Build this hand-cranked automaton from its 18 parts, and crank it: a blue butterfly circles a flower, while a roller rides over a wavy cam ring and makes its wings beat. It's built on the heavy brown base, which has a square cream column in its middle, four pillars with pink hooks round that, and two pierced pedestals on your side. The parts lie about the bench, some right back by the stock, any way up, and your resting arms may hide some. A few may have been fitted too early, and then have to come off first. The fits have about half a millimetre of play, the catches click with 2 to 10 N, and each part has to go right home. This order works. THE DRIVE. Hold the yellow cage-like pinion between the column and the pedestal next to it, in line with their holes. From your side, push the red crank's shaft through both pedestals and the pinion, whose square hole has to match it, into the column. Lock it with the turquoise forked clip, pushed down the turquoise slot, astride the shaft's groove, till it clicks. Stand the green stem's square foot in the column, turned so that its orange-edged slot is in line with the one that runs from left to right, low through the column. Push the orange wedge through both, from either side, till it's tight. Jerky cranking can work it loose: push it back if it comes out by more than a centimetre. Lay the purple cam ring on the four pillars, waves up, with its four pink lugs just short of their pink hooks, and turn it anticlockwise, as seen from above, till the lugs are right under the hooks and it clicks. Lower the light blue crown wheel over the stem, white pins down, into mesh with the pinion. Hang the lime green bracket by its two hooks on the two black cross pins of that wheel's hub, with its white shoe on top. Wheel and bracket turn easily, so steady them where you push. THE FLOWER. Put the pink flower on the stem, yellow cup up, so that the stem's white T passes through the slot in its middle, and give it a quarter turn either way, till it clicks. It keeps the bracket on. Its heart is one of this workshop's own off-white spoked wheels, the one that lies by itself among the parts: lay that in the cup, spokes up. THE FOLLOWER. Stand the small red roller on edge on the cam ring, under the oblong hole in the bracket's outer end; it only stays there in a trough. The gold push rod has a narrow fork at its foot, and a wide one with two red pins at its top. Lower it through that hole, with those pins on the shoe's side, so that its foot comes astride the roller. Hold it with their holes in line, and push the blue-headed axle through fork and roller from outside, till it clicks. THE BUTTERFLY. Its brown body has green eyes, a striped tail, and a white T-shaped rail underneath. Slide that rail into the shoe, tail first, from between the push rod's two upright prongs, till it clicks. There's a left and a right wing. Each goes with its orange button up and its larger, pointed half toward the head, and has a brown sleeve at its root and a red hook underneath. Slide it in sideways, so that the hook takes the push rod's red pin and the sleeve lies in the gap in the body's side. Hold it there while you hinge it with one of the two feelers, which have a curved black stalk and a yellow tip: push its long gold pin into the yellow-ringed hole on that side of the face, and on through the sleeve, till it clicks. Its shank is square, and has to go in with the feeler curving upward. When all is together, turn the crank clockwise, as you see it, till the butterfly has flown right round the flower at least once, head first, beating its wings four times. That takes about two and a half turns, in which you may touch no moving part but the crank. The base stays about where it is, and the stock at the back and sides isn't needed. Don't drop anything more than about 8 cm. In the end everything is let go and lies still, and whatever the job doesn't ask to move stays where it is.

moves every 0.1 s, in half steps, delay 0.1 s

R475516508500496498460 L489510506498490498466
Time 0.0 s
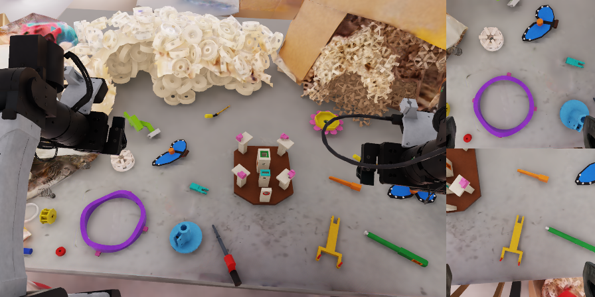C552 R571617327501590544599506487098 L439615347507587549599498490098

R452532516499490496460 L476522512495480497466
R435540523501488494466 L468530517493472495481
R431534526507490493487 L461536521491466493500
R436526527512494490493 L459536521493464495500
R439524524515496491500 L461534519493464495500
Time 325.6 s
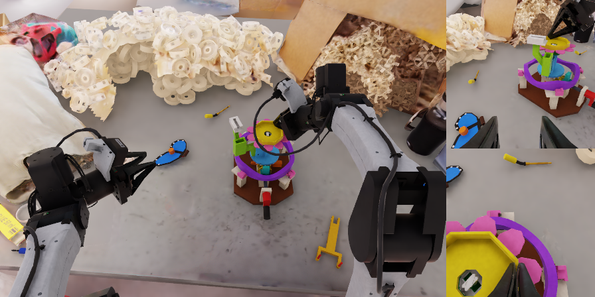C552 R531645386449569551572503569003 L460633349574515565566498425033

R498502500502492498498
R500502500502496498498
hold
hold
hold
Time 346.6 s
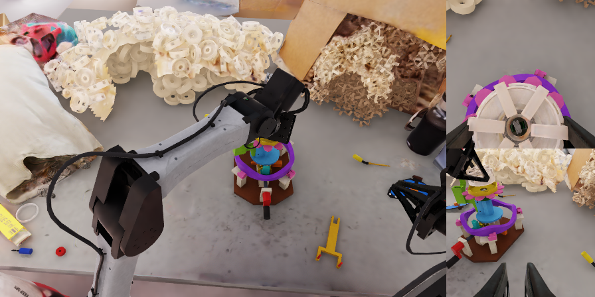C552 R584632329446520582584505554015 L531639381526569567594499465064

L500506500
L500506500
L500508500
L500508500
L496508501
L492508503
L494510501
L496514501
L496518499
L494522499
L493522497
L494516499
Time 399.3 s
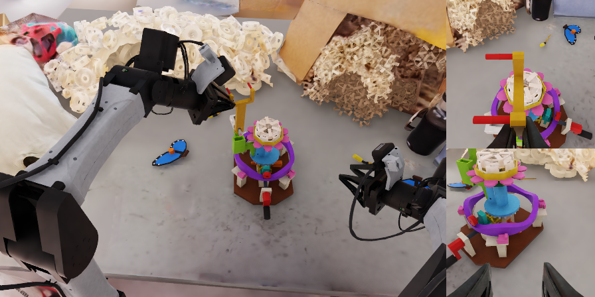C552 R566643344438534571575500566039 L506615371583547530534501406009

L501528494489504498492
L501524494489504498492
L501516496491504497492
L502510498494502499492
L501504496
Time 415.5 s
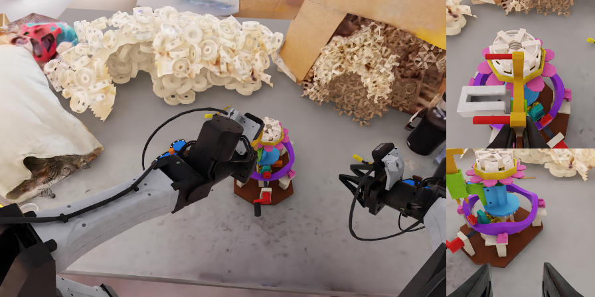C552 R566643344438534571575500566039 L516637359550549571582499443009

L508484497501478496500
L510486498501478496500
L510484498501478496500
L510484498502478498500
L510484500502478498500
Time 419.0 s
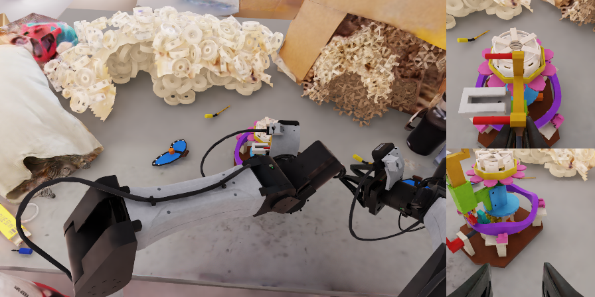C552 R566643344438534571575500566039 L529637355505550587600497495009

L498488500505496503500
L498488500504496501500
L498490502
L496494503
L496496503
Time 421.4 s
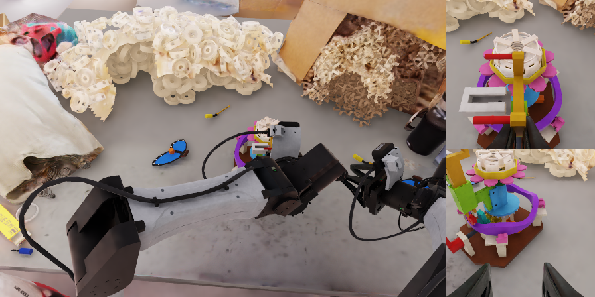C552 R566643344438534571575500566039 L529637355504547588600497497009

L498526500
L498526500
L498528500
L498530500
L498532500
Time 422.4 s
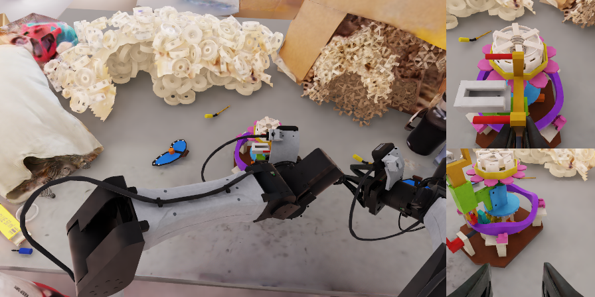C552 R566643344438534571575500566039 L529640355504547588600497497009

L498520500
L498512500
L498504500
hold
hold
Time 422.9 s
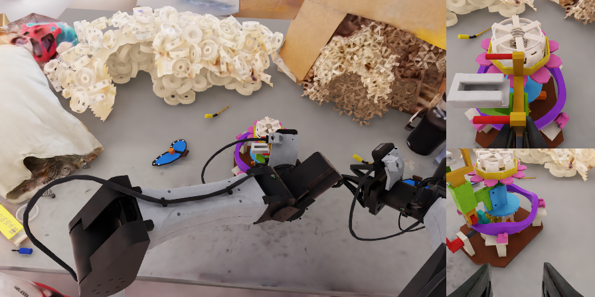C552 R566643344438534571575500566039 L528642356503548588600498498009

L498504500
L500506500
L500506500498500500517
L500504500498500500517
L500504500498500500511
L502504498
L504504497
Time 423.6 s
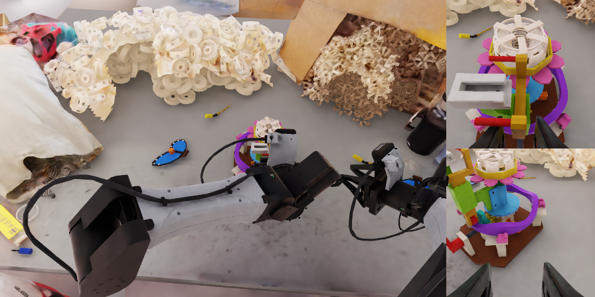C552 R566643344438534571575500566039 L528643356503548588600497498025

L502504498
L502504498
L502502498
hold
hold
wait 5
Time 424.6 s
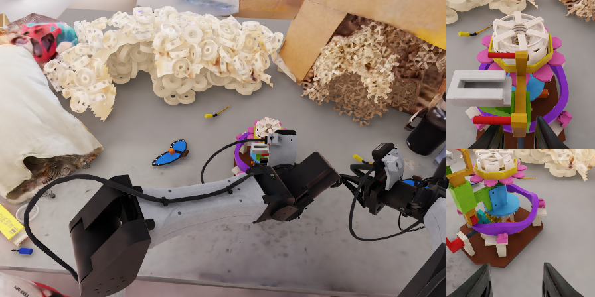C552 R566643344438534571575500566039 L528643356503549587600498498025

R527512493498512498517 L505492491
R557522488493524497517 L506488485502502498500
R562526485491528497509 L505486483
R574532480489534496500 L505482479
R575534477487534496500 L502476475
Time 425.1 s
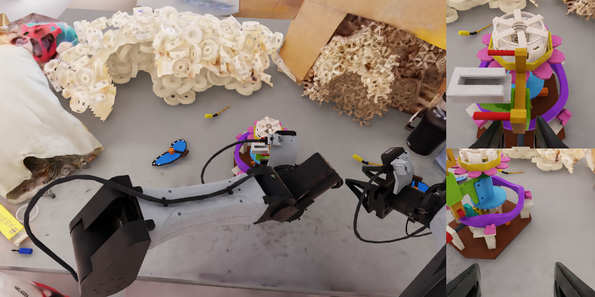C552 R574646343446537576582501557055 L528643354503549587600498497025

R567528479489532496500 L498474478
R571526474489534496500 L496466476
R572530470489536496500 L493460473506498497500
R566526471489532498500 L492456475508498497500
R569524466491534495500 L489452473508496497500
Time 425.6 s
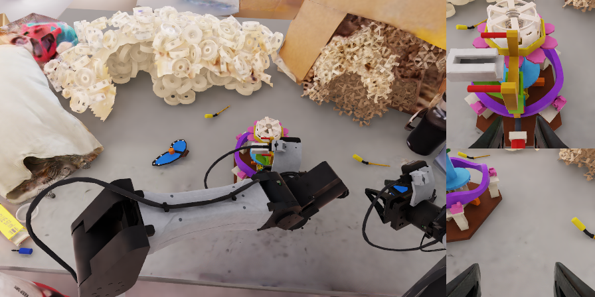C552 R587652338464543583592504538055 L530644349504551586600500496025

R571522464491536495500 L486446474507496495500
R561522465491532495500 L484444476509496492500
R559520464491532495500 L456450491509488492500
R558516462491532495500 L426458508507482495500
R562518457491534497500 L404468518506476497500
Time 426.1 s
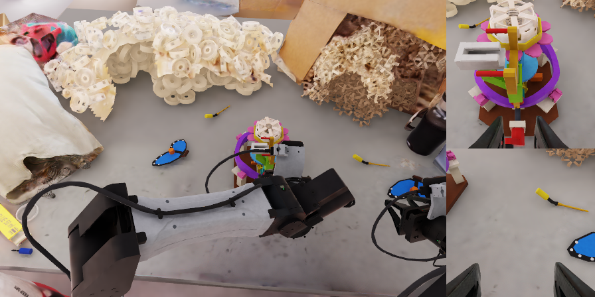C552 R599656333480548585598505520055 L528640346503551586600498497025

R561518453491534497500 L391482524506474499508
R559520452491534497500 L387488529504472499508
R557520450491534497500 L391494526504474499505
R541512465493526495500 L422488517506482499500
R540510463495526495500 L423490515506482499500
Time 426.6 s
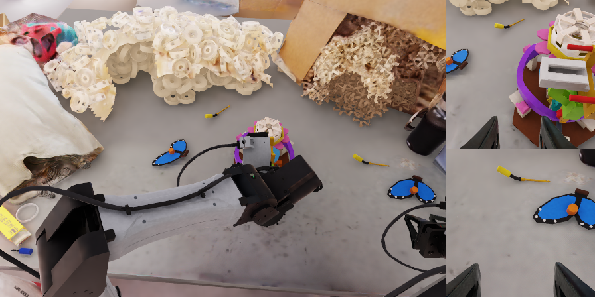C552 R609661325497553585600507500055 L509641352490552585599499513033

R544510458495528495500 L419492516506480497500
R552514447493532497500 L402498520506476497500
R540510459493526497500 L424490517506480497500
R536510460493526497500 L427490512508482497500
R535512454493528497500 L425494511508480497500
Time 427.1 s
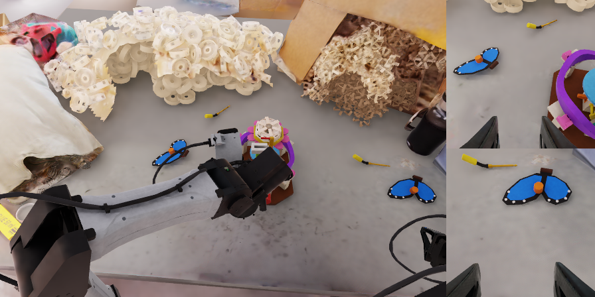C552 R616663318509556583599506485055 L496643355480552583597500523033

R543514442493532497500 L405502512506476497500
R537508455495526495500 L427494510506480497500
R535508456495526495500 L430494508507482495500
R534510450493528497500 L426500504505480495500
R540512437493534497500 L405506504506476497500
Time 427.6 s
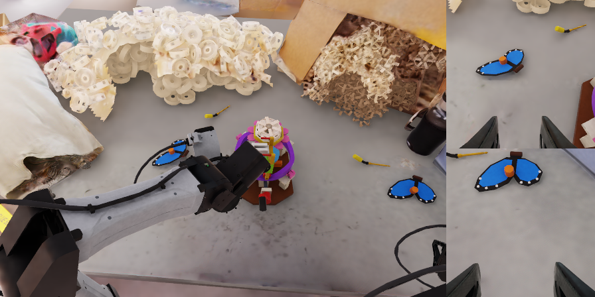C552 R622667310521559578595506470055 L482646357470553579594500535033

R533506452495526497500 L430500504506482497500
R529506453495526495500 L433502499505482495500
R530508448495528495500 L429504498505480495500
R533512434493534497500 L410512497505476495500
R528506449495526497500 L434504495505482495500
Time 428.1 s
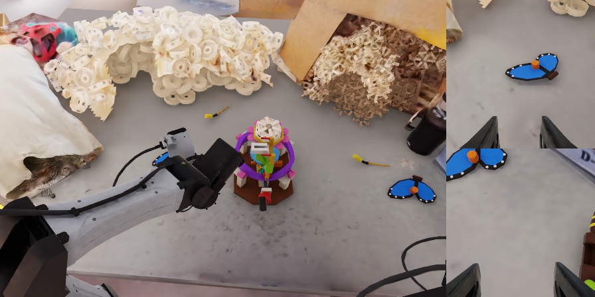C552 R628670300533562572588506454055 L466649358458553573587501549033

R524504451495526497500 L438506492505484495500
R524504447495526497500 L434508491505482495500
R526510435493532497500 L413518486503476495500
R522504448493524495500 L435508489503482495500
R517504459495522495500 L441510488505482495500
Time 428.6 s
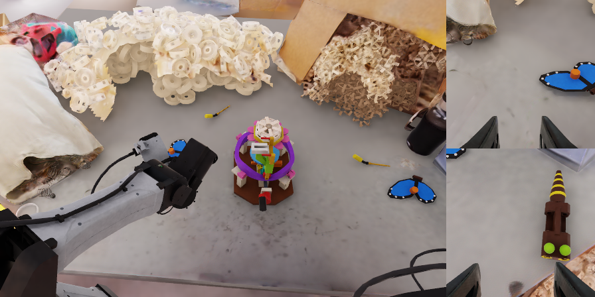C552 R632672291543564564580506441055 L451653357449554566580501561033

R518504463495520495500 L437512484505480495500
R521506456495524495500 L415520478503476495500
R518502464495520495500 L438512482504482497500
R517504479497514496500 L442510481505482495500
R517508493497510496500 L440514480506482497500
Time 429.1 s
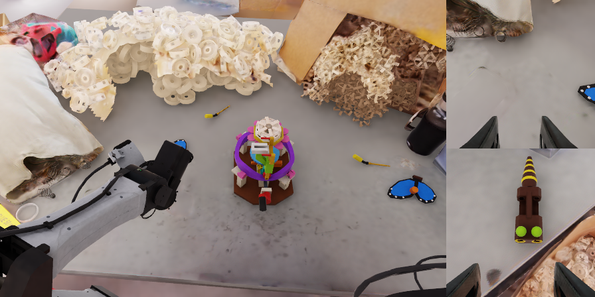C552 R635674286548565558575504434055 L439657354441555559571501570033

R516514499497508496500 L420522471504476497500
R514514498498506498500 L441514475504482497500
R512516502 L447512476506482497500
R513516506 L445516473506482497500
R518518511 L425524462504474497500
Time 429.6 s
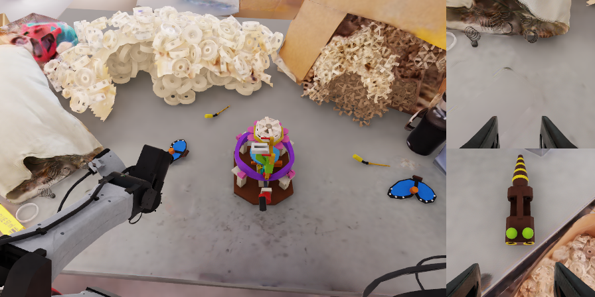C552 R637676286550565557573504432055 L426661349434556549560500580033

R515512508 L446516470504482497500
R512504502499504496500 L451514472504484497500
R512496498499504494500 L448516466506482497500
R510496498499504494500 L429524453504474497500
R508498499 L452516466502482500500
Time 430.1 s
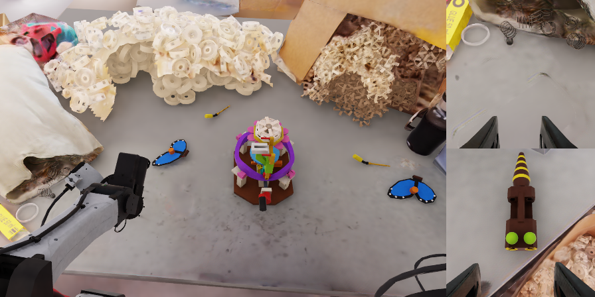C552 R638677287550565557573504432055 L412666341427558537545499589033

R506500499 L456516467502484500500
L451518462504482499500
L436526446502474500500
L455516461504482499500
L460514464504484499500
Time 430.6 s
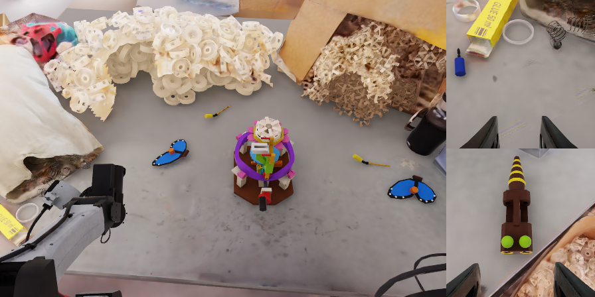C552 R639677287552565556572502431055 L401671332423559523529500596033

L455516459506482499500
L442522445504474499500
L446522444502476500500
L454518455504480501500
L466512467504486501500
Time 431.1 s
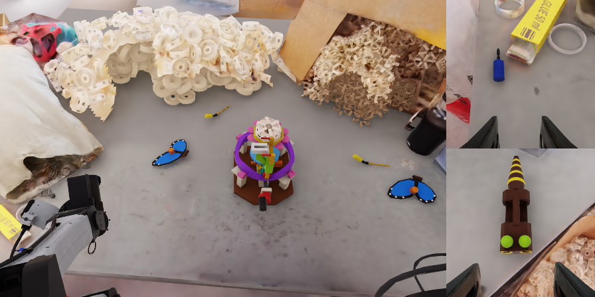C552 R639677287552565556572502431055 L391676322421560510512499599033

L472510478504492501500
L473510486502494502500
L480508491
L485512496
L486512500
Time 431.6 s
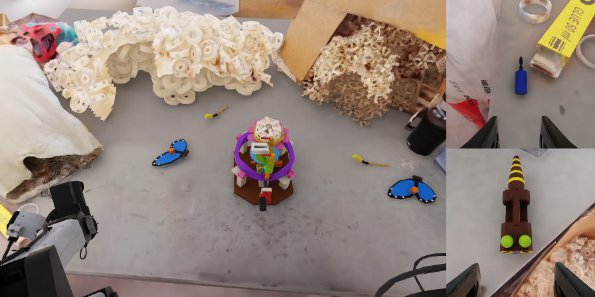C552 R639677287552565556572502431055 L386677319420560506506498600033

L489510498
L488510498
L488508500
L488510500
L488512500
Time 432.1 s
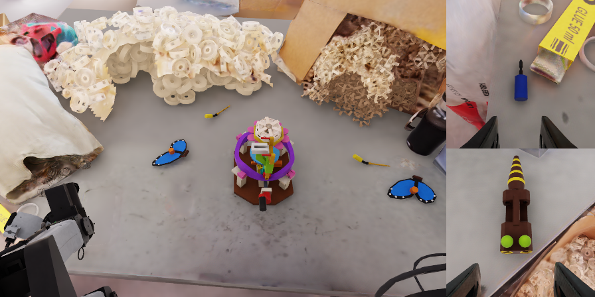C552 R639677287552565556572502431055 L383680319420560505505498600033

L486510500
L488510498
L492506499
L496502501
hold
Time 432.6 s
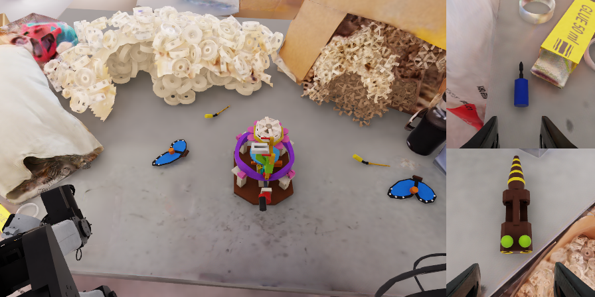C552 R639677287552565556572502431055 L382681319420560506506498600033

hold
L499502496
L499502496
L499500496
hold
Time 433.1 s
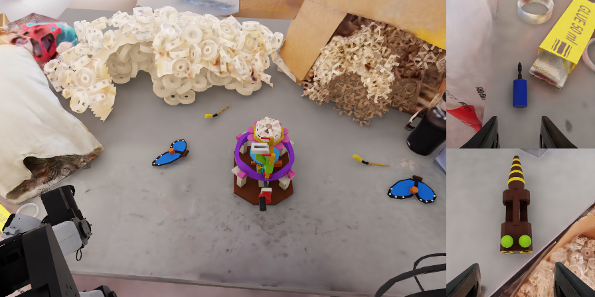C552 R639677287552565556572502431055 L381681319420560506507499600033

hold
hold
hold
R505506505 L494502501
R508512509 L488506502
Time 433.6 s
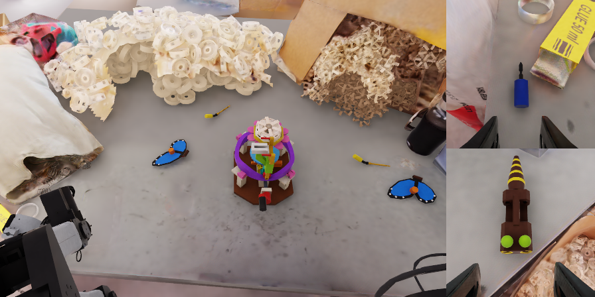C552 R639678287552565556572502431055 L381681319420560506507498600033

R513516514 L482512503
R520514513 L481518507
R524508510501504494500 L483518507
R528502508501506494500 L485514509
R527498506501506492500 L487510508
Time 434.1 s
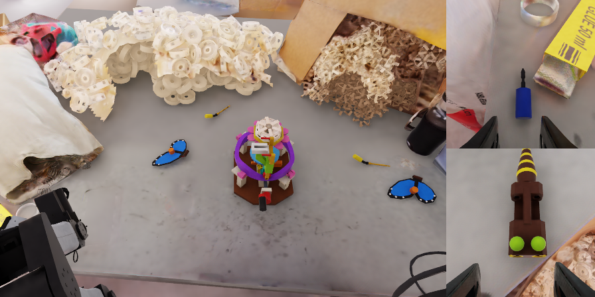C552 R639682290549566557573504432055 L378684319420560506506498600033

R525498504499504494500 L489512508
R527498504499504494500 L491512506
R527498504499504494500 L493512505
R529494505501504492500 L492510503
R534490507500504490500 L492510503
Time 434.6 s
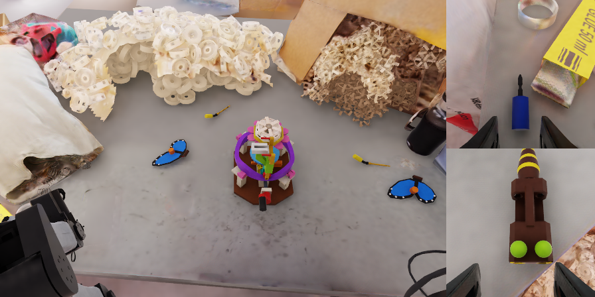C552 R639685292548567557573505432055 L376685320420559507506498600033

R536490506500504490500 L492510501
R536490508500504490500 L494512503
R533488505500504490500 L494512503
R531484501500504490500 L494512503
R528480499500504490500 L492512501
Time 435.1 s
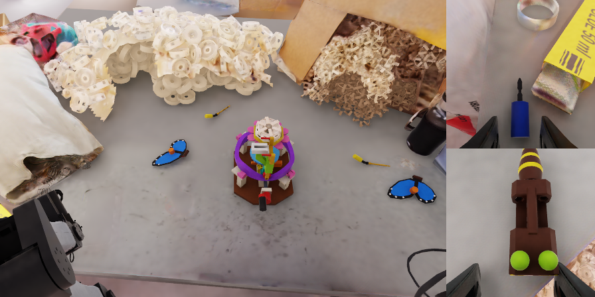C552 R640687293548567557573505432055 L374686320420559507506498600033

R528482497501504492500 L492512503
R528482497501504492500 L492512503
R526482498501504492500 L492510503
R522486498499504492500 L494508503
R512492498 L497506505
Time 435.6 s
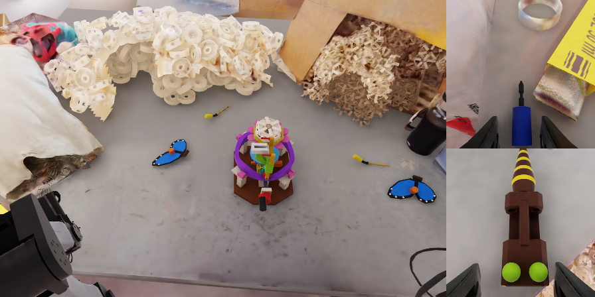C552 R643685293551565556573503431055 L373687319420559506506498600033

R506496499 L499506504
L501506504
L500506502
L500506502
hold
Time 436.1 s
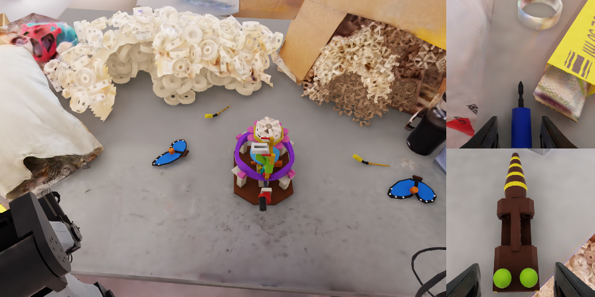C552 R644685293552565555572502430055 L373688320420560506507498600033

hold
hold
R500500500500500500460 L500500502500498498466
R500500500500500500460 L500500502500498498466
R500500500500500500463 L500500502500500498486
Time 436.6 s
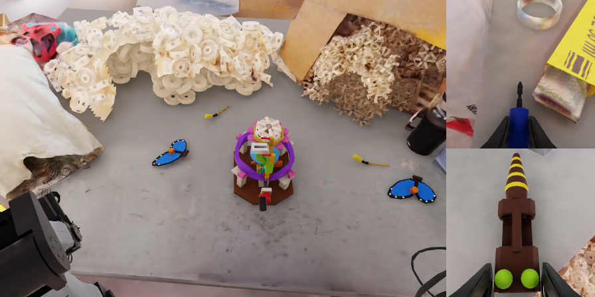C552 R644685293552565555572502430029 L373688320420560506507498600013

R500500500500500500471 L502500500500500498488
R500500500502500500471 L502500500500500500488
R500500500502500500471 L502500500500500500488
hold
hold
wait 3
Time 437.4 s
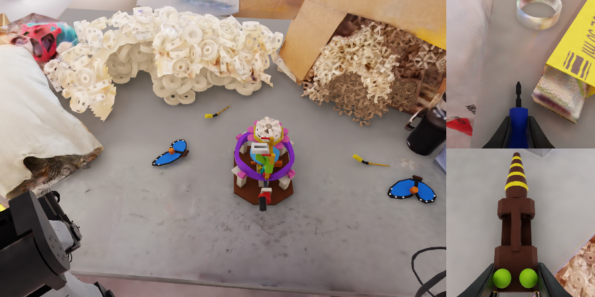C552 R644684293553565555572501430030 L373688320420560506506498600013

hold
R496502499
R495490497 L502492500
R493478495 L504484501
R491468493 L506476499
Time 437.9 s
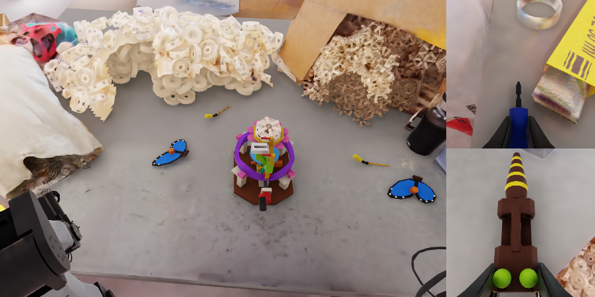C552 R644684293552565556572502431030 L373688319420560506506499600013

R490456491 L504468501
R493448493 L501462504
R493448495 L499462504
R485452519498486500490 L501462504
R474456539498472502490 L500462502
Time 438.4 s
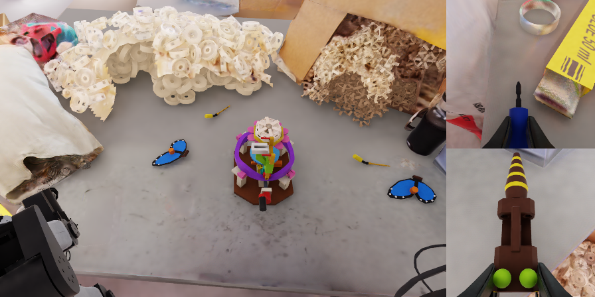C552 R643678293552564556572503431030 L374683319421561506506499600013

R465464559498460502490 L505440503
R455470570498454502490 L507420503
R459478556498462502490 L505428503
R460478549498464502490 L530452507496506499490
R461476545500466500490 L559482510487514494490
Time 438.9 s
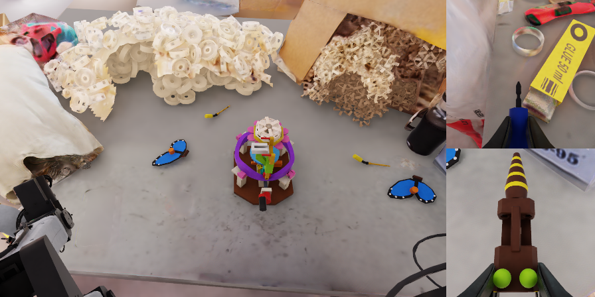C552 R637674302537565566585504448030 L376670321420560509508496600013

R460474551500464500490 L576488518486518490490
R456474552502462500490 L577480524487520494490
R454474552502462500490 L573476524489520498490
R451474549502462502490 L571478525488520498490
R447474549504462501490 L571476523486520500490
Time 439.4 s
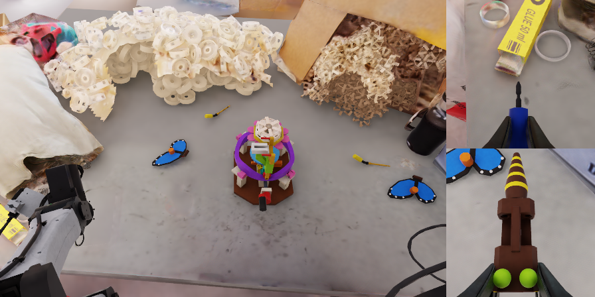C552 R631670312523564573594504466030 L393670329428566519528503596013

R445474550505460503490 L569468525486522502490
R445476546505462503490 L562470522487522504490
R443474546505462503490 L562472518485522507490
R439476545505460505490 L564472518483522509490
R440478540505462505490 L560470518485522509490
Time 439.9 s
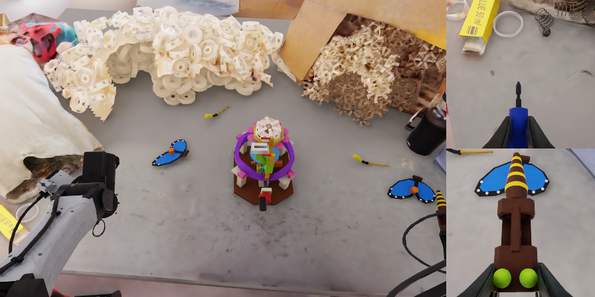C552 R623665320508562578599503488030 L410665336433569528547510588013

R438476539507462505490 L560466518486522511490
R433474538507462507490 L560464518486522513490
R433472538507464507490 L560466518486524514490
R433468536509462507490 L560466516488524514490
R431468534509462507490 L561464514489524516490
